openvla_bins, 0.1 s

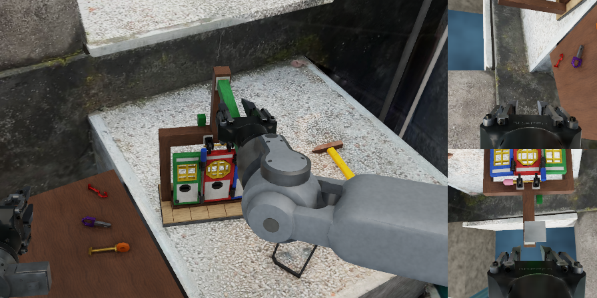R 15 -78 819, -20 -48 85, -98 7 -19, 35. L -352 90 860, -9 -41 91, -4 91 41, 36. Camera 869, 7 -72 -69

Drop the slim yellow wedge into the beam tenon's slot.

132 131 118 130 129 128 91 128 128 128 128 128 128 90
